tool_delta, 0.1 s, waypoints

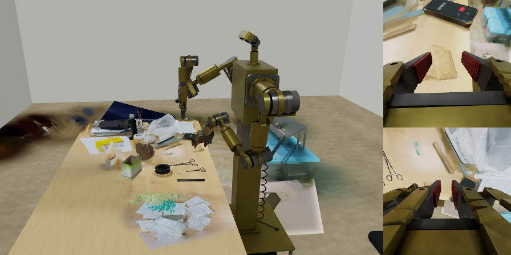R -54 664 2028, 0 100 0, -19 0 98, 21. L 53 835 1952, -16 70 69, 97 -1 23, 56. Camera 862, 0 34 94, 100 0 0

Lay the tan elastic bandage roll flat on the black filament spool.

R500500500500500500502 L498500501500501499501
